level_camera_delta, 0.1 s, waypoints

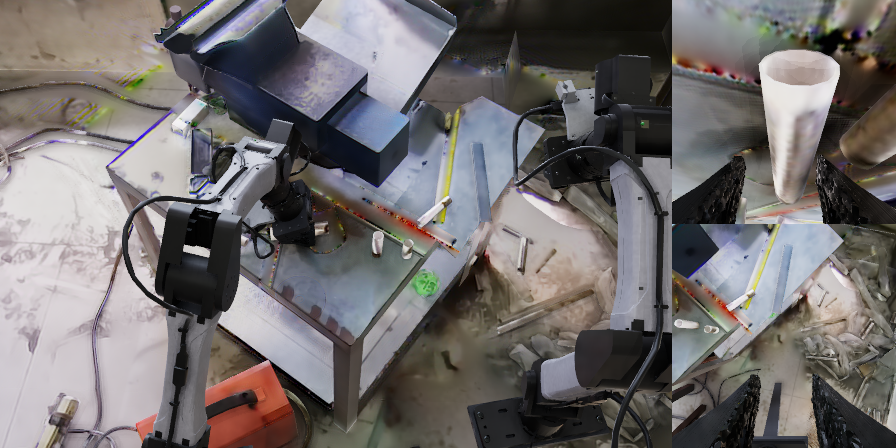R 319 803 585, -8 89 45, 99 1 16, 38. L -57 1087 650, 34 94 2, -11 2 99, 50. Camera 1106, 0 85 52, 100 0 0

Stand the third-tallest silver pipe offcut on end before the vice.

R500500500499500501501 L502504507502500500488
